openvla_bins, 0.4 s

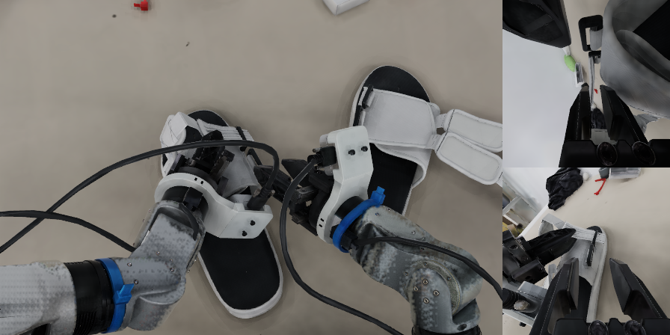R 27 4 651, -65 -45 62, 74 -19 64, 36. L -44 -27 671, 21 -62 76, -44 64 64, 11. Camera 661, 0 -45 -89

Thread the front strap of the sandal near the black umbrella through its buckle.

128 128 128 128 128 128 108 125 127 129 110 153 152 41
